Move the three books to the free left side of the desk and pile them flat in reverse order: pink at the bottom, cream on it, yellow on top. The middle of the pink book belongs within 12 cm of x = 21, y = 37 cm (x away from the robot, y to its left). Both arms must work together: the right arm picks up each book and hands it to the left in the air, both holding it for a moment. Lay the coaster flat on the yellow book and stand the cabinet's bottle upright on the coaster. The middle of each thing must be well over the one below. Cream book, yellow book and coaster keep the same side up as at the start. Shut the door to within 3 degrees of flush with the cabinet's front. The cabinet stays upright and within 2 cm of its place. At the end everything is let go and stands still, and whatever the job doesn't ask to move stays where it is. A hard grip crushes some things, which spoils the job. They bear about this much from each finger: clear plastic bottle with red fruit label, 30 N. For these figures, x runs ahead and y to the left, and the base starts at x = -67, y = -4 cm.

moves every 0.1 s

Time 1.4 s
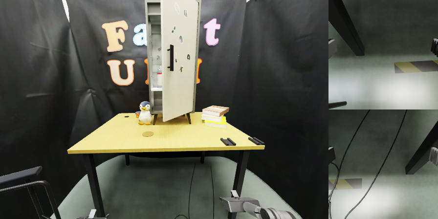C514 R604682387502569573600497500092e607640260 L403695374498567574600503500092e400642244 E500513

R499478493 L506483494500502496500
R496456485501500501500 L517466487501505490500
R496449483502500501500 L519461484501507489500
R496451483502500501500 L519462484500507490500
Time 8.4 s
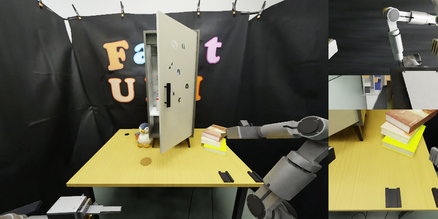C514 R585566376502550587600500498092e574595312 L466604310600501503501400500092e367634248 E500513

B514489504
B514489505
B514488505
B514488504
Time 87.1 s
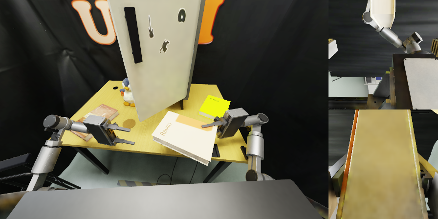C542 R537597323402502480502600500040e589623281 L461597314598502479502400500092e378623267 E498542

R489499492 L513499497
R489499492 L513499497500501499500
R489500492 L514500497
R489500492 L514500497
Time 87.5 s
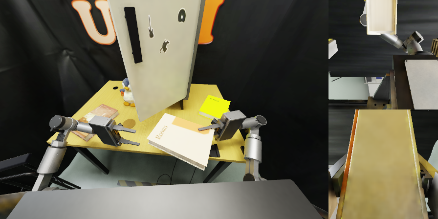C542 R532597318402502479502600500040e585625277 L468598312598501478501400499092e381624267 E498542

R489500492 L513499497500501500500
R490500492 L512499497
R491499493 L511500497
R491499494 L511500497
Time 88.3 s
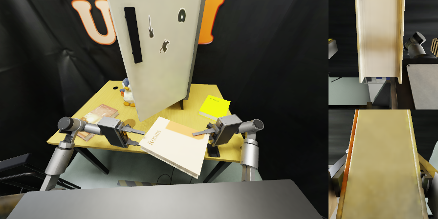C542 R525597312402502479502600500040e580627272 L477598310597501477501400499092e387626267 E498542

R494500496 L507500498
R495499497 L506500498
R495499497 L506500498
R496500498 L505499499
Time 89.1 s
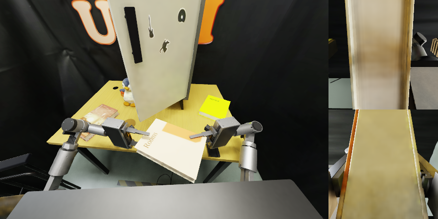C542 R522597309402502479502600500040e577628269 L482598309597501477501400499092e389626267 E498542

R497500498 L504499499
R497499498 L504500499
R497499499 L504500498
R497500499 L503500499
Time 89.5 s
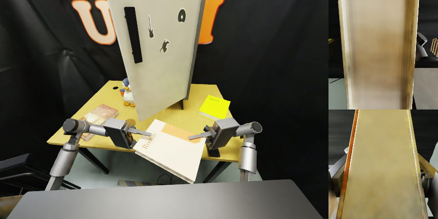C542 R521597308402502479502600500041e576628268 L483598309597501477501400499092e390627267 E498542

L501498500500501500460
L500496500500501500460
L500495500500500500460
L500497500500500500460
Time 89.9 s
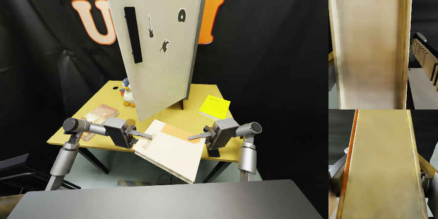C542 R520597308402501479501600501040e576629268 L483597309597501477501400499049e390626267 E498542

L500498500500500500460
L500499500500500500460
L500499500500500500460
L500499500500500500460
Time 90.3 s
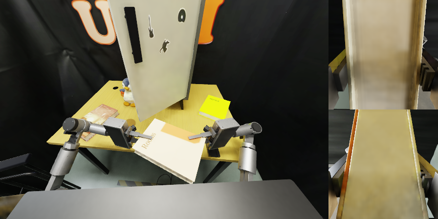C542 R520597308402501479501600501040e576629268 L483597309597502477501400499041e390626267 E498542

L500499500500500500460
hold
R500500500500499500534
R500500501500499500534
R500499500501500500529
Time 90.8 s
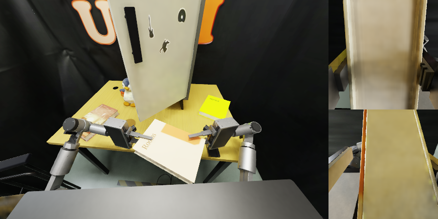C542 R520597309402501479501600500065e576628268 L483598309597503476503400499040e390626268 E498542

R500499500501500500516
hold
hold
hold
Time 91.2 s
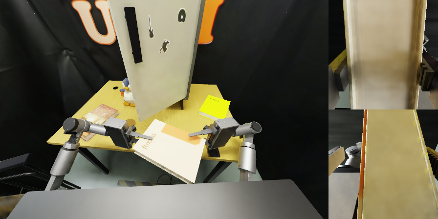C542 R520597309402501479501600500074e576628268 L483597309597502476502400499040e390626268 E498542

hold
R506500501500500500518 L494499500
R511501503500500500518 L489499499
R513501504500501500509 L486500499
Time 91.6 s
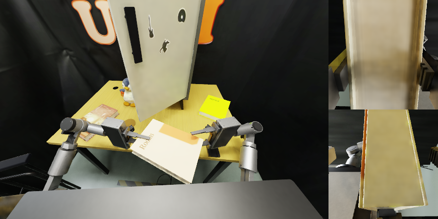C542 R523597310402501480501600500091e578628269 L480597308597502476502400499040e389626267 E498542

R512501503 L486501499
R512501503 L486500499500501500490
R513501504499501500500 L486500499
R512501504 L486500500
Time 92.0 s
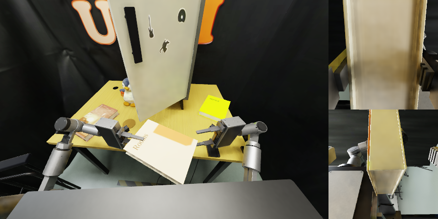C542 R528597311402501481501600500091e581628270 L474597308597502475502400499040e385626266 E498542

R511501503 L488500500
R508500504499502500500 L488500499
R505499506498504500500 L486500499500501500490
R504499507498504500500 L486501499
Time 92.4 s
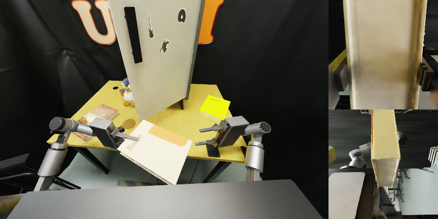C542 R531597313401500484501600498091e583628270 L469597307597502475502400499040e382625266 E498542

R504500506498504500500 L486500499
R504500506498504500500 L486500500
R504499507498504500500 L486500500
R504499507499504500500 L486500499500501500490
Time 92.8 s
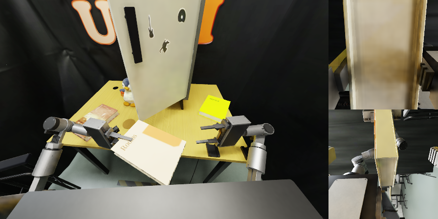C542 R533597316401500490500600495091e583629269 L463597307597502474502400499040e379624265 E498542

R504500506499503500500 L487500499
R504500506498504500500 L487500500
R504499507498505500500 L486500500
R503499506498504500500 L486500499
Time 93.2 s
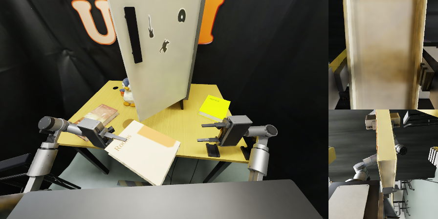C542 R535597319400499496500600493091e584629268 L457597307596502474502400499040e376623265 E498542

R503499506498504500500 L486500499500501500490
R503499507498504500500 L486500499
R503499507498504500500 L486500500
R504499507498505500500 L486500500
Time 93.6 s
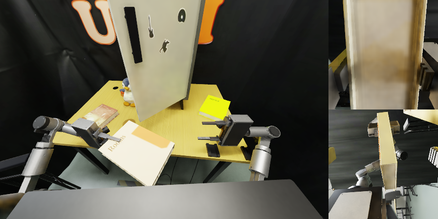C542 R536597322400499502499599490091e584630267 L451598307596502473502400500040e373622264 E498542

R503500506498504500500 L488500499
R503500506498504500500 L488500500
R504499507498505500500 L486500501
R504499507498505500500 L486500501
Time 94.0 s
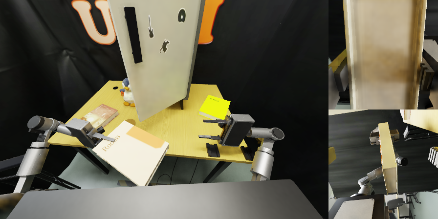C542 R538597324400500509499599487091e584630266 L445598307596502473502400500040e370621264 E498542

R503499507498504500500 L486500501
R503500507498504500500 L486501501
R504500507498505500500 L486501502
R504499507498505500500 L486500502
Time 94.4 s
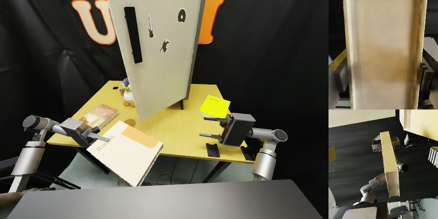C542 R539597328401500516498599484091e584631265 L439598307596502473502400500040e367619264 E498542

R502499506498503500500 L489500501
R502499506498503500500 L489500502
R504499507498504500500 L487500503500500501490
R504499507498505500500 L486500504
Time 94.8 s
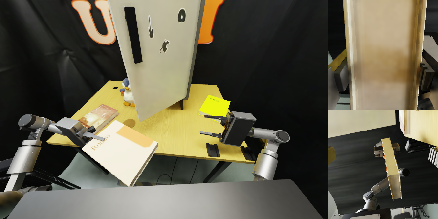C542 R541597330402501522497598482091e584631264 L434598308596503473503400500040e365617264 E498542

R503499507498505500500 L487501504500499501490
R503500507498505500500 L487501504
R504500507498505500500 L486501504500499501490
R504499507498504500500 L486500504
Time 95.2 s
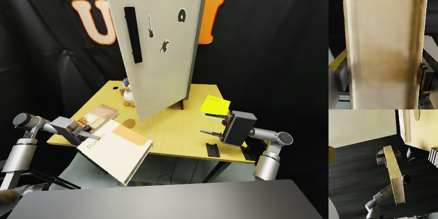C542 R542596333404502529495598479091e583631263 L429599310596504474504400500040e363615265 E498542

R503499505498503500500 L490500502500499500490
R502499505498504500500 L491500503500498501490
R503500507498504500500 L488501505
R504500507498504500500 L487501506501498501490
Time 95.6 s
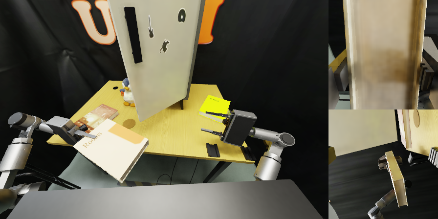C542 R543596336406503534494597476091e583631262 L424599311597505476505400500040e360613265 E498542

R504499507498505500500 L487501506
R503499507498505500500 L487501506500498501490
R503500507498504500500 L487500507
R504500507498504500500 L487501507500498501490
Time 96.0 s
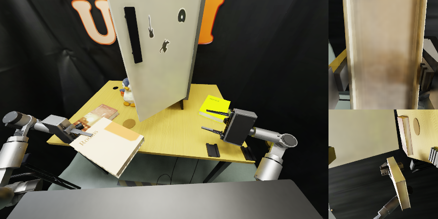C542 R545596339409504540492596474091e582631261 L418599314598506479506400499040e358611266 E498542

R503500506498504500500 L490501505
R502500506498504500500 L490501505500498501490
R503500507498504500500 L489501507500497501490
R504499508498505500500 L488501508500497501490
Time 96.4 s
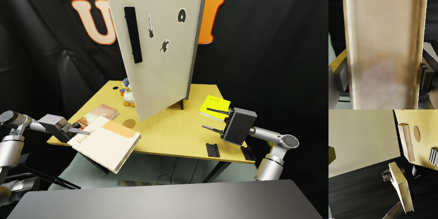C542 R546596342411505545491596472091e581631261 L415600316598507482507400499040e357610267 E498542

R504500508498505500500 L488501507500498501490
R503500507498505500500 L488501507501498501490
R503500507498505500500 L488501508501497502490
R503500508498504500500 L488501508500497502490
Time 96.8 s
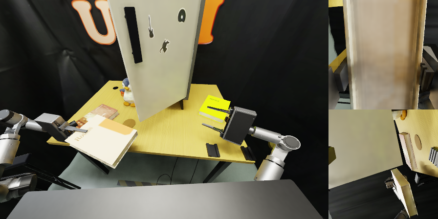C542 R548597345415506552489595470091e579632260 L409600320599509486509400499040e355607268 E498542

R502500505498503500500 L492500505
R503500506498504500500 L492500505500498500490
R504500509498505500500 L490501507500496501490
R504501509498506500500 L489502508500495501490
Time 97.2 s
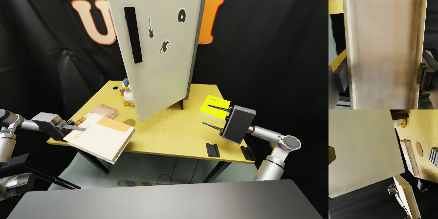C542 R549597349419508558486594468091e578631259 L405601323599510491510400500040e353605268 E498542

R504501510497506500500 L488502508500496501490
R504501510497506500500 L488502508500496501490
R504500508498505500500 L490500507500496501490
R504500510497506500500 L490501507500495501490
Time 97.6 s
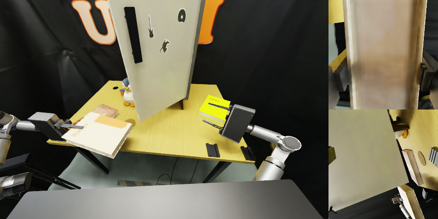C542 R551597353424511565483592465091e576631259 L401601326599511497511401500040e352604267 E498542

R505501513496508500500 L489502508500493502490
R505502513497508500500 L489502509500493502490
R505502513497508500500 L490502508500493501490
R503501509498505500500 L493501505500495500490
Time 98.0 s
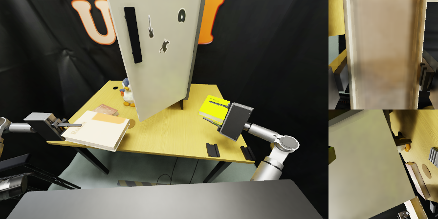C542 R553598358432514572479591463091e573631259 L396602330599513507513401501040e350605264 E498542

R503501509498505500500 L494502505500495501490
R504502512496507500500 L494502506500493501490
R504502513496508500500 L493502507499492501490
R505502513497508500500 L493502507499492501490
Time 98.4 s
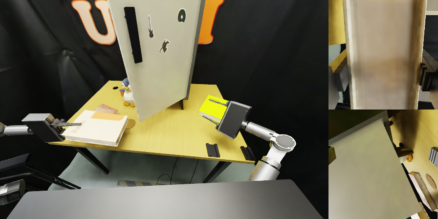C542 R555599363440518578475589461091e570630259 L394603333597514518514401503040e350607261 E498542

R503501510498506500500 L495501504500494500490
R503501510498506500500 L496502504500494500490
R504502512497507500500 L495502506500492501490
R504503513496507500500 L494502506500492501490
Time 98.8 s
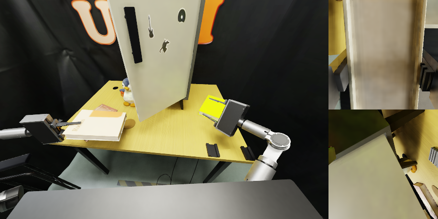C542 R557600368448521583471587460091e567629259 L392604335595515528514401504040e351610256 E498542

R504503513497507500500 L494502505500492501490
R503502510498506500500 L496502504500494501490
R503502510497506500500 L496502505500494500490
R504503512497507500500 L495501506499492500490
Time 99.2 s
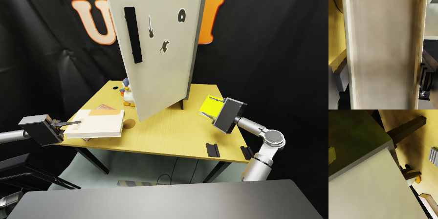C542 R559602373457525587467585459091e563627260 L390604338591515538514401506040e353613252 E498542

R504503513497507500500 L494502506499492501490
R503503513496507500500 L495502505500493501490
R503502511497506500500 L496502505500493501490
R503503511498506500500 L495502505500493501490
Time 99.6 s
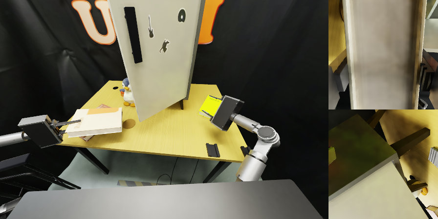C542 R560603378466529590463583459091e559625262 L388605340586517548515401507040e355616248 E498542

R503504512497507500500 L495501505500493500490
R503504513497507500500 L495501506500493500490
R503503513497507500500 L495502506500492501490
R502503512497506500500 L495502505500493501490
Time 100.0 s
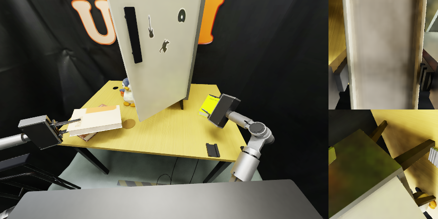C542 R562605384476533591459581459091e554623264 L386606343580517557515402509040e357619244 E498542

R502503512497506500500 L495502505500493501490
R503503512497507500500 L495501506500493501490
R503503513497507500500 L494501506500493500490
R503504513497507500500 L494502505499492500490
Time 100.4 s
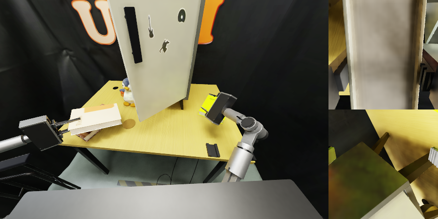C542 R564607389485537592454579460091e550619266 L383607345573518566514402511040e360621241 E498542

R503504512497506500500 L495502505499493501490
R502503511497506500500 L495501505500493501490
R503503512497507500500 L495501506500492501490
R503504513497507500500 L495502506500492501490
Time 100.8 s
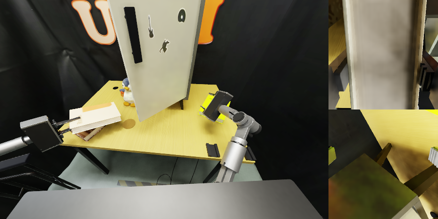C542 R565609394494542591450578461091e547615269 L381607347565519573515402513040e364624238 E498542

R503504513497507500500e500495508 L494502505500493501490
R502503512498506500500e502497508 L494501505500493500490
R503503512498506499500 L495501506500493500490
R503504512497507500500 L495502506500493501490
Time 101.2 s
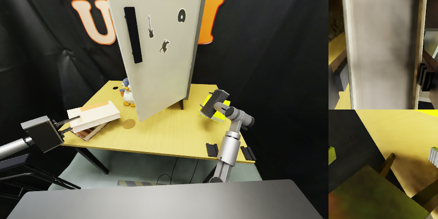C542 R566611400504545589446576464091e546613273 L379608350557519580514402514040e368626236 E498542

R503503512497507500500 L494502505500492501490
R503503513497507500500e502493513 L495501505500492501490
R503503512497506500500e505495513 L495501505500493501490e506503494
R503501507498503499500 L497500503500496500490e502501496
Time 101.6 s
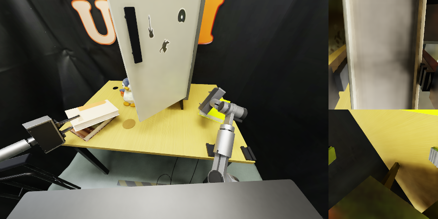C542 R567612405512549587443574466091e545610277 L377609352548520585513402516040e372628234 E498542

R502501506499503500500 L497501503500497500490
R502502508498505500500 L497501504500495501490
R502502508498505500500 L496500504500495501490
R501501507498504500500e506498509 L496500503500496500490
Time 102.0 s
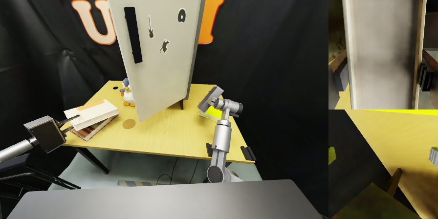C542 R568613408517551584440573467091e545607280 L376609353543520588512402517040e374629233 E498542

R501501507498503499500e508499509 L497501503500496501490
R503501506499503499500 L497500503500496501490
R502501505499503500500 L497500503500497500490
R501501505499503500500 L498500502500497500490
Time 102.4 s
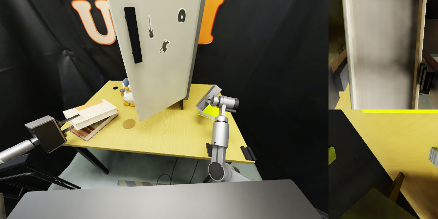C542 R569614410521553582439573469091e547606283 L375610354538521590512402517040e376630233 E498542

R501501505 L498500502500497501490
R501501504499502500500 L498500502
R501500502 L499499501500499500490
Re506502503 L498499502500497500490
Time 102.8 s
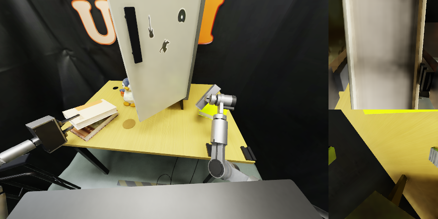C542 R569614411523553581439573470091e547605285 L374610355536521591512402518040e378631233 E498542

Re506503502 L496500503500496501490
L496500504500496501490
L497500504500495500490
L497500503501495500490
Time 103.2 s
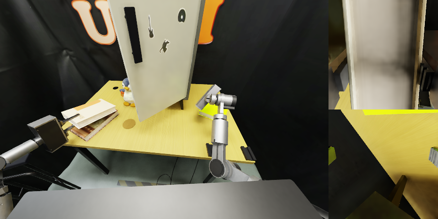C542 R569614411523553581438573470091e548605286 L373610356529521593511402519040e382632234 E498542

L496500503501496501490
L496500503500496501490
L497499504500495501490
L497499503500496500490
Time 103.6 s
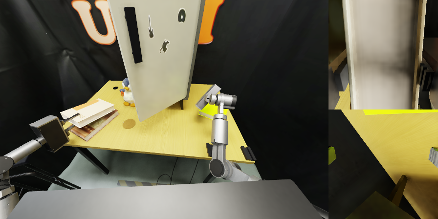C542 R569614411523553581439573470091e548605286 L372611358523521595510402519040e386633235 E498542

L498499501
hold
hold
hold
R500506500 L500503501
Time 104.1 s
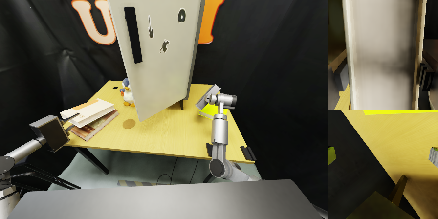C542 R569615411523554581438573470092e548606285 L371611358522521595510402519040e387633235 E498542

R500512500 L500507501
R500514500 L500509500
R500510500 L500507500
R500510500 L500507500
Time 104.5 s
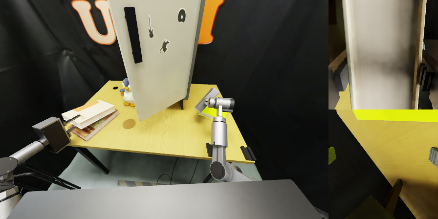C542 R569620411523554581438573470092e549607284 L371614358522521595510402519040e388634234 E498542

R500513500 L500509500
R500514500 L500510500
R501510500 L500507500
R504505496500498500500 L501503500498500502540
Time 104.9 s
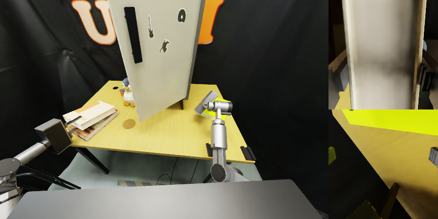C542 R569625411523554581439573469092e550610282 L371617358522521595510402519043e389634233 E498542

R508501492500495500500 L501502501497500503540
R510500490500494500500 L501502502496500502540
R510500490500495500500 L501502502496500502533
R509500490500495500500 L500501501496500502519
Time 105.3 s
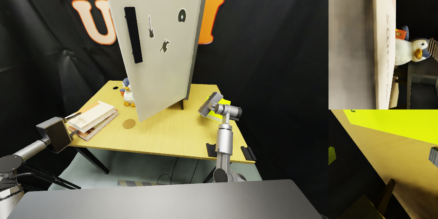C542 R572624407515553583441573465092e553614279 L372617359521527594513404524088e388633235 E498542

R510501490500494500500 L500501501495500502506
R507501494500497500500 L500501501497500502500
R506501494499496499500 L500502501497500502500
R508500491499493499500 L501502502496500502500
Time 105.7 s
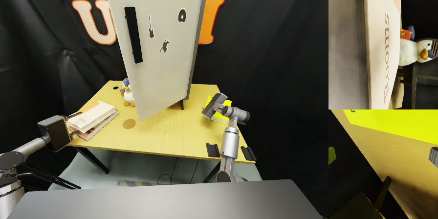C542 R575624404509553584444573460092e556617278 L372618359520532593515406529091e386633238 E498542

R511500490500493500500 L501501502496500503500
R511501490500492500500 L501501502495500503500
R510502491500492499500 L500501502495500502500
R511500492500493499500 L500501502495500503500
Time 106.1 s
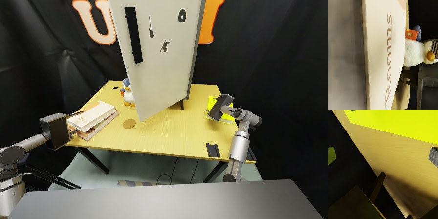C542 R579624401501553585449573455092e562620277 L372618360519538590518408535091e384632242 E498542

R512500491500493500500 L501502502495500503500
R512501491500492500500 L501501502495500503500
R512501492500492499500 L500501501495500503500
R512500492500493499500 L500501502496500502500
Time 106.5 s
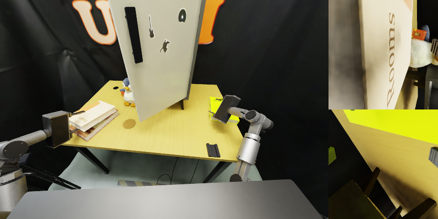C542 R584624397490553584455573449091e571623277 L373618361517546587521412542091e381630246 E498542

R512500493499493499500 L497501496
R511501494499493499500 L494501489
R511500494500493499500 L493501487
R511501494500494500500 L493502487e501501494
